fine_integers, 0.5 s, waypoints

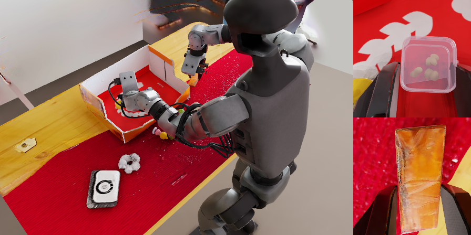R 334 -102 29, -5 7 -100, 90 43 -1, 27. L 412 129 18, 67 -33 -66, -44 -90 1, 34. Camera -285 519 860, 48 -41 -77, -66 -75 0
33393,-10193,2853,-16323,-25974,-493,2726,41216,12903,1771,26326,-6013,11802,3364

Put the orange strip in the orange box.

31598,-6438,12170,-18047,-20958,-4066,0,36908,13530,7537,25817,-7982,10680,4363
